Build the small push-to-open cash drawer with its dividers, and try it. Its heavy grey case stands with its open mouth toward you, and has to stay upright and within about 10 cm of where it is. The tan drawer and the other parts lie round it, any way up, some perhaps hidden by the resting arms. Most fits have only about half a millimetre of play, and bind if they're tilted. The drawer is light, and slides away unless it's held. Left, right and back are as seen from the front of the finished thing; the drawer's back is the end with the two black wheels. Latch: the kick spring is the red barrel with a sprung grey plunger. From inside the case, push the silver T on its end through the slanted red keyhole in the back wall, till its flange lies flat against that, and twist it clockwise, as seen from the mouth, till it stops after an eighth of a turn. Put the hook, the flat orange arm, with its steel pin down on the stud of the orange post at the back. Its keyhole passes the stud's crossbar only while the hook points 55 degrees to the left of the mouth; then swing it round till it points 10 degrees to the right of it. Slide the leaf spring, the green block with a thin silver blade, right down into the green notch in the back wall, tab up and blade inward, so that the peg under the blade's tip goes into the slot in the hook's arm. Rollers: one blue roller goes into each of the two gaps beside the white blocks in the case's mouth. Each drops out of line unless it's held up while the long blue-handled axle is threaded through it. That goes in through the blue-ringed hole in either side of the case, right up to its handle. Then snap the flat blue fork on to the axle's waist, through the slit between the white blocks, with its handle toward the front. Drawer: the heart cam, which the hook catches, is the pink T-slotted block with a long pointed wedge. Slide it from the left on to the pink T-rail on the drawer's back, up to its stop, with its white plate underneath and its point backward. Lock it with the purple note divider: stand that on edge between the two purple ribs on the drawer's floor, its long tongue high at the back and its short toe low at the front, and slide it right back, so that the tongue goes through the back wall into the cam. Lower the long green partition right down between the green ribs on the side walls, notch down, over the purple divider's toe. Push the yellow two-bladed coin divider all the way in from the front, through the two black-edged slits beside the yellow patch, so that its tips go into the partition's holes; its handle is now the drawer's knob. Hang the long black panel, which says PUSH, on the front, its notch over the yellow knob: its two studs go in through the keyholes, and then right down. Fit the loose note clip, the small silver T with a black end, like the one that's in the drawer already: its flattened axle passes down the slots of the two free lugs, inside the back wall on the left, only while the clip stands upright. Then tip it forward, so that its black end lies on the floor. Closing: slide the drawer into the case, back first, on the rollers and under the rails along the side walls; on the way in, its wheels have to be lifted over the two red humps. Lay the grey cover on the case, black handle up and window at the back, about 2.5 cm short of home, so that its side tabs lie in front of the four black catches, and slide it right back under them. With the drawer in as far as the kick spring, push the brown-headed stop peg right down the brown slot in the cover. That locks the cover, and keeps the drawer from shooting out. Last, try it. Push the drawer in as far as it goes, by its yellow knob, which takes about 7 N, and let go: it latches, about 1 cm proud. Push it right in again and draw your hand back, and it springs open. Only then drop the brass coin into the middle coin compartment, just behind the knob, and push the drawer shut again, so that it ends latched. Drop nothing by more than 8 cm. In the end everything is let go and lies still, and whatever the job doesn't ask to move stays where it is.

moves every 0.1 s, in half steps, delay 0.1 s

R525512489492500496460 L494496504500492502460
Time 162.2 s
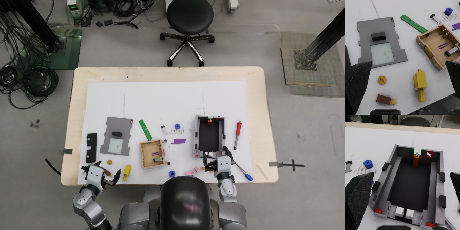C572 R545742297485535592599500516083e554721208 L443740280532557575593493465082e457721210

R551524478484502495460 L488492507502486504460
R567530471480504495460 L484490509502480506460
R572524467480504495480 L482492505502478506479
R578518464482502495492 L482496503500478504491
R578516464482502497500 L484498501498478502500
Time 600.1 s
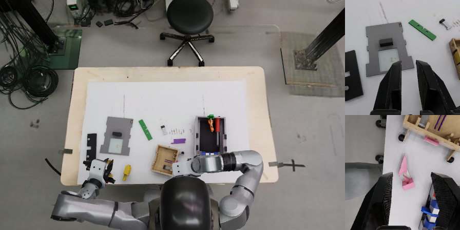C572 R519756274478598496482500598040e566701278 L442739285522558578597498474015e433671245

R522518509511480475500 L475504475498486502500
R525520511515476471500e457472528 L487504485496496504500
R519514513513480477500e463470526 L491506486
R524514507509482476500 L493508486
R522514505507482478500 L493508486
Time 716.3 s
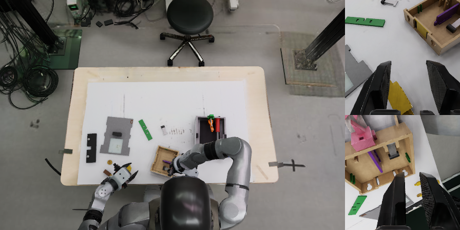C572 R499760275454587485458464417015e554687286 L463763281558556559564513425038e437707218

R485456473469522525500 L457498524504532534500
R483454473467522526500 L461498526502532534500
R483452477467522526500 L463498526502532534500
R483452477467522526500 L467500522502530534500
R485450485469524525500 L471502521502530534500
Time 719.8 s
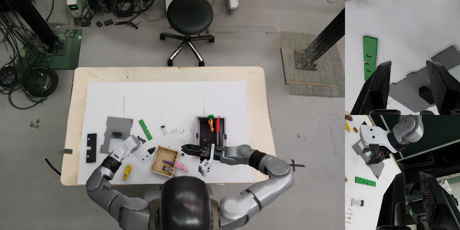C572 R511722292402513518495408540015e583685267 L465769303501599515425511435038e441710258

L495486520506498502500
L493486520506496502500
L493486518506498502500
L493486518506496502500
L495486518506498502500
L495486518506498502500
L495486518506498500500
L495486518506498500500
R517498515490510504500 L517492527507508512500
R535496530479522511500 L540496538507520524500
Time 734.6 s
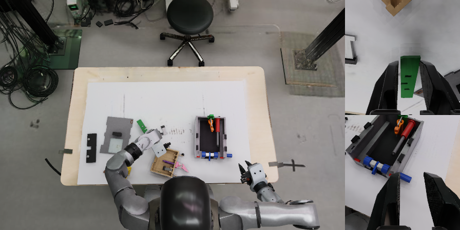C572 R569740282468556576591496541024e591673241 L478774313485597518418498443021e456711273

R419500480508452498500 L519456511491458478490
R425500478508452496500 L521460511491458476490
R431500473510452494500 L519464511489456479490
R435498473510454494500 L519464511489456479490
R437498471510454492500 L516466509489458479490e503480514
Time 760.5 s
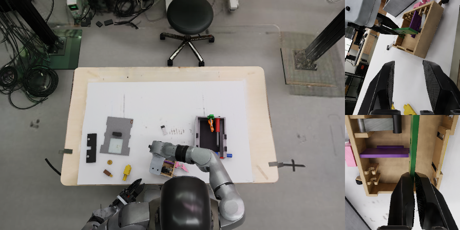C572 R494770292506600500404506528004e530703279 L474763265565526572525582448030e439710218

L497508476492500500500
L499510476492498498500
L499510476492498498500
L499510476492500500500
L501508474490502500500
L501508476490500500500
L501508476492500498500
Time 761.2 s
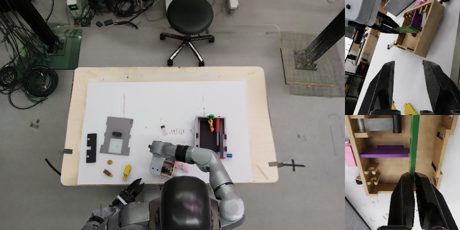C572 R494770292506600500404506528004e529703279 L473763265564526572525582448030e439710219

R500504500 L499508478492498498500
R500508500 L499510476492500500500
R500510500 L501510474490500500500
R502514498 L501510474490500500500
R506516498 L501508474490500498500
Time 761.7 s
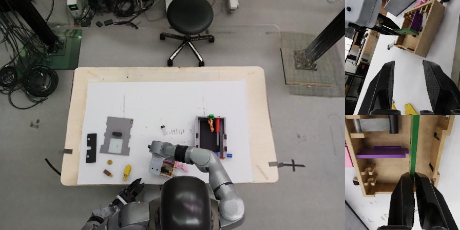C572 R493771292505600500404505528004e529703279 L473763265564525572525582448030e439710219

R506516498 L499508476492500500500
R506514498 L499508476492500500500
R504514498 L499508476492500500500
R504510496 L499508476492500500500
R506508498 L499510476492500500500
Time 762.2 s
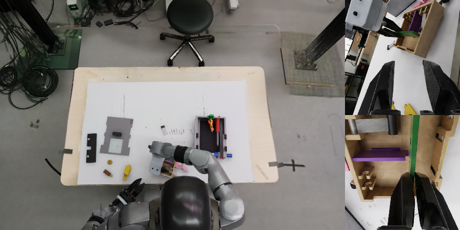C572 R493773292506600500404505528004e528704278 L473763265565526572525582448030e439710219

R506508496 L501508480494500500500
R506508498 L499506488
R504508496 L500504490
R506508498 L502504490
R506508496 L500504490
R506508496 L500504490
R504508496 L502504490
R504508496 L502504490
R506508498 L502504490
R506508496 L502504490
R506508496 L502504490
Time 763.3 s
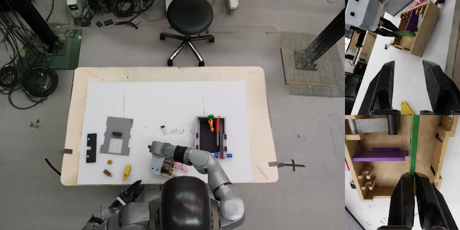C572 R493773292506600500404505528004e528704278 L473764263564527572525581447030e439709218

R506508496 L502502492
R506508496 L500502496
R504508496
R504508496
R506508498
R506508496
R506506496
R508504496
R506504496
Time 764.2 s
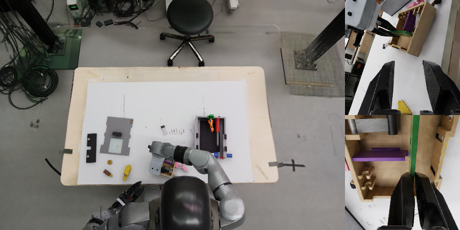C572 R493773292506600500404505528004e528704278 L473764262564528571525580446030e439709218

R506504496
R506504500
R504504500
R506504500
R508504500
R506504498
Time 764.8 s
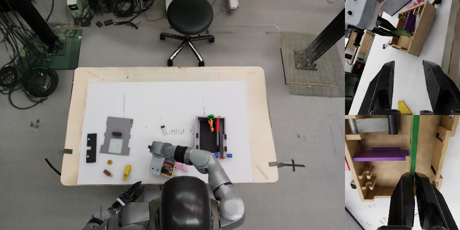C572 R493773292505600500404505527004e528704278 L473764262564528571525580446030e439709218

R508504498
R506504496
R506504496
R504504496
R504504496
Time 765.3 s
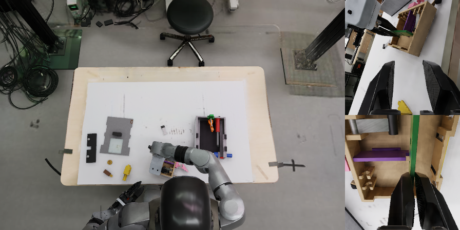C572 R493773292505600500404504527004e529704278 L473764262564528571525580446030e439709218

R504504500
R502506500
R504506500
R506504498
R506504496
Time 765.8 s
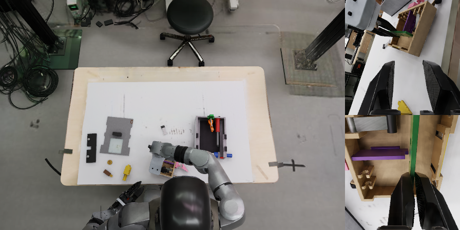C572 R493773292505600501404505528004e528704278 L473764262564528571525580446030e439709218

R506504496
R506504498
R506504498
R506504500
R506504498
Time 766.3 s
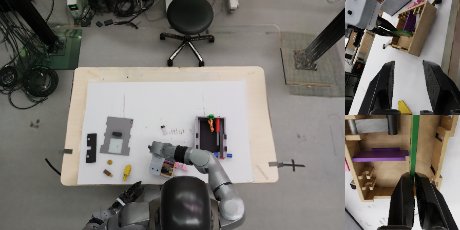C572 R493773292505600500404504527004e528704278 L473764262564528571525580446030e439709218

R506504500
R506504500
R506504498
R506504500
R506504500
R506504498
R506504500
R508504498500498498497
R510502496
R508504496
R506504496
R506504502
R504504502
R506504502
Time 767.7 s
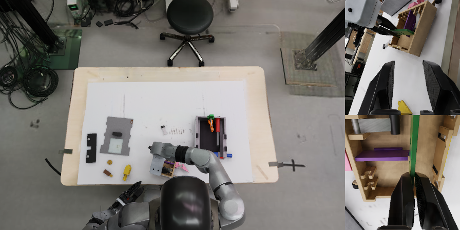C572 R494773292505600500404505527004e529704279 L473764262564528571525580446030e439709218

R508504500
R508502498
R508502496
R506504496
R506504496
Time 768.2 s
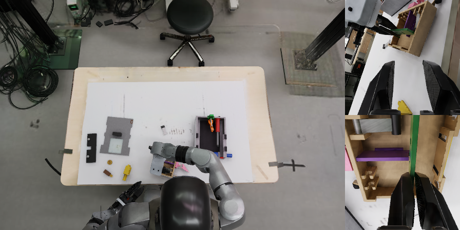C572 R494773291505600500404505526004e529704279 L473764262564528571525580446030e439709218

R504504496
R502504496
R502504500
R502504502
R504504500
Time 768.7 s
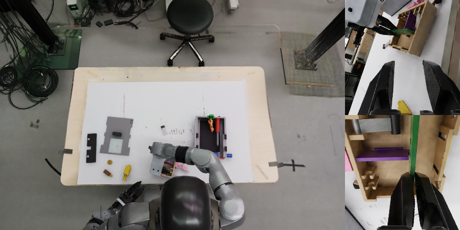C572 R494773292505600501404505527004e529704279 L473764262564528571525580446030e439709218

R508504498
R506504498
R506504498
R506504500
R506504498
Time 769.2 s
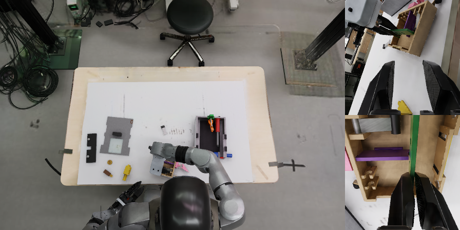C572 R494773291505600500404505526004e529704279 L473764262564528571525580446030e439709218

R506504500
R506504498
R506504500
R506504500
R506504498
R506504500
R506504500
R506504500
R506504500
R504504498500498498497
R502504498
R500502498
R498502498
R500502500
R500502502
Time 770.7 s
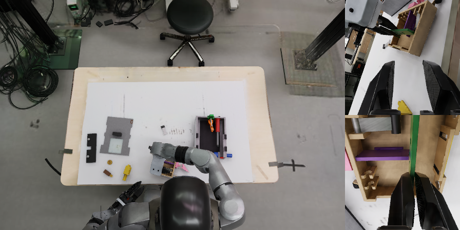C572 R494773292506600501404505526004e529704279 L473764262564528571525580446030e439709218

R502502502
R504500502
R506500498
R506500496
R502500494
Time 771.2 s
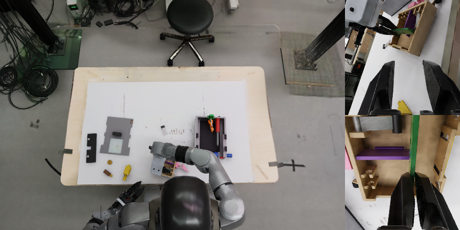C572 R494773292506600500403505525004e529704279 L473764262564528571525580446030e439709218

R500502492
R498502494
R496502494
R496502500
R496502502
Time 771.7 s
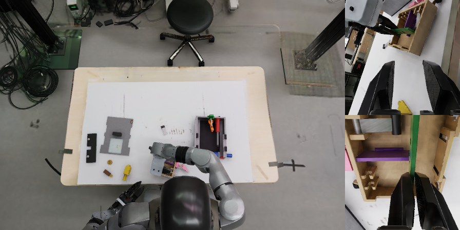C572 R494773291506600501403505526004e529704279 L473764262564528571525580446030e439709218

R500502502
R504500500
R502500496
R500500496
hold
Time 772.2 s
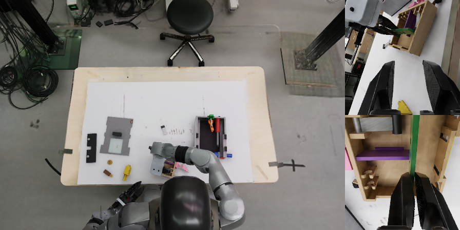C572 R494773291506600500403506525004e529704278 L473764262564528571525580446030e439709218

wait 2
R500508498
R500514498
R502518500
R502518500
R502514500
R504514500
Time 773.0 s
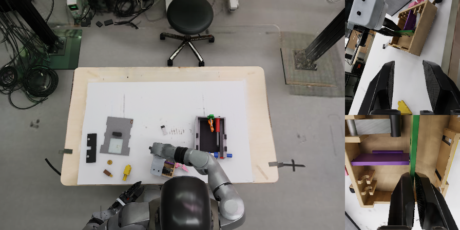C572 R494775291506600500404506526004e528706277 L473764262564528571525580446030e439709218

R504516500
R502512500
R502506500
hold
hold
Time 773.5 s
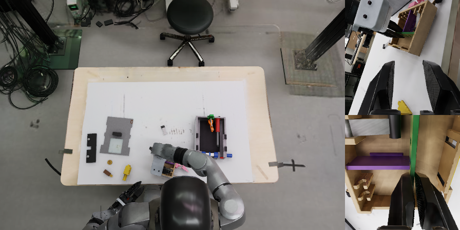C572 R494777291506600500404506526004e527707276 L473764262564528571525580446030e439709218

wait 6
R498496502500500500514
R492490504500500500506
R492490502
R492490502
R494494502
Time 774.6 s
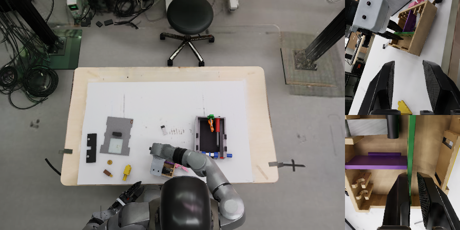C572 R494777291506600501403506525009e526706276 L473764262564528571525580446030e439709218

R496494504
R498494506
R496494502
R496494504
R496494504
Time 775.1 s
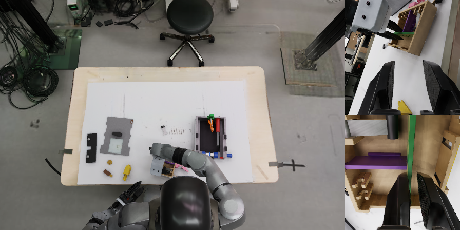C572 R494777291506600501403506525009e527706276 L473764262564528571525580446030e439709218

R496494504
R496494504
R496494504
R496494504
R496494504
R496494504
R496494506
R498480504 L491490522492490490507
R500464504 L482482543481480481507
R500444496498502504500 L473476555477472475500
R498434490496504506500 L471474557477468473500
R523444481491514514500 L472478547479470475500
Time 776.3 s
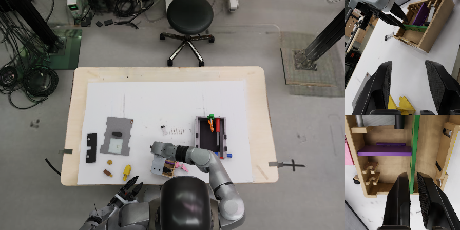C572 R495771292507600501404506526009e531704279 L470762268559530575539571441036e438708219

R538460464483520525500 L472482541479470475500
R537476472487518521500 L481490525485480483500
R524476467485518525500 L479492521483478481500
R527472469483522529500 L477492519481476479500
R541468476481532529500 L471494519477470475500
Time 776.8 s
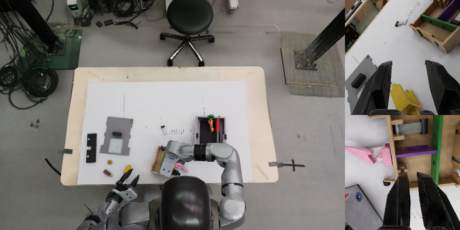C572 R505766287495600492408498539009e548701283 L465760275549533580560554441036e436706220

R525464473483530531500 L471496517477470475500
R517462477484530533500 L471500513477470475500
R519462485485532531500 L471502511477470475500
R520460491485532531500 L470504505475468473500
R516458491486530533500 L470506499475468473500
